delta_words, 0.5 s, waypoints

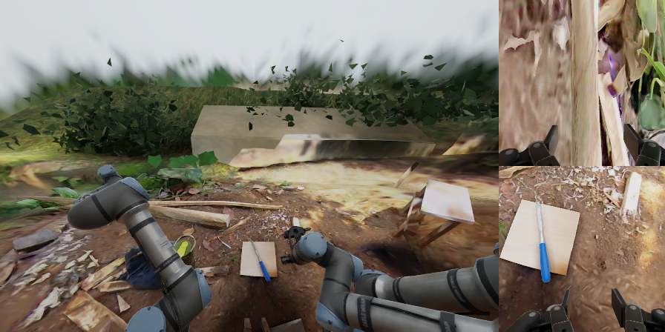R 219 928 333, 1 98 20, 97 -5 22, 51. L -729 1143 764, 1 100 7, 21 -7 97, 78. Camera 1169, 2 72 69, 100 -3 0

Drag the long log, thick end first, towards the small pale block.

R right 0 close 1 L down 86 away 4 tipaway 0 close 1
